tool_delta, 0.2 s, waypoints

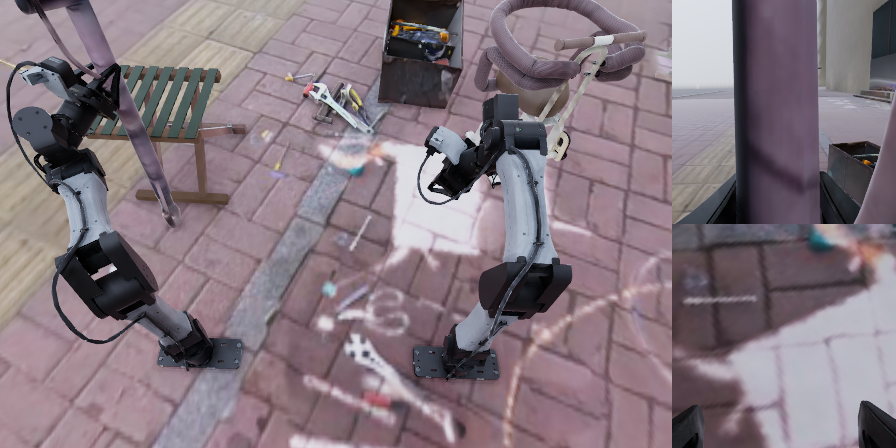R 231 678 525, -40 84 36, 51 -12 85, 75. L -453 481 638, 40 -29 87, 91 0 -42, 36. Camera 963, 0 86 51, 100 1 0

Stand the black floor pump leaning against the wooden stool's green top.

R500500500500500500501 L480495503502497494464
